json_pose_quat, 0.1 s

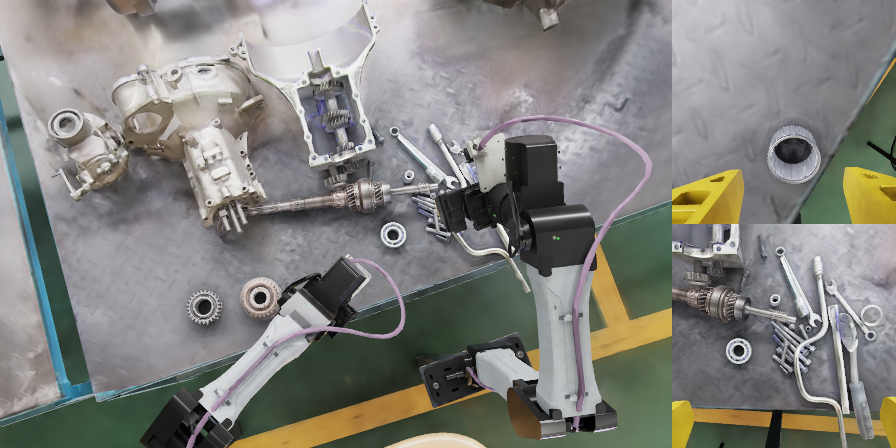R 283 -349 317, 48 2 -88, 4 -100 0, 94. L 214 -83 54, 11 -20 -98, -88 -47 0, 50. Camera 130 -64 1187, 20 -7 -98, -33 -94 0
{"right": {"position": [0.283, -0.349, 0.317], "rotation": [0.005, -0.969, -0.018, -0.246], "gripper": 0.094}, "left": {"position": [0.214, -0.083, 0.054], "rotation": [0.057, 0.853, -0.509, 0.096], "gripper": 0.050}}

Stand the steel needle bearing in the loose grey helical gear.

{"left": {"position": [0.213, -0.081, 0.037], "rotation": [0.055, 0.859, -0.499, 0.096]}}
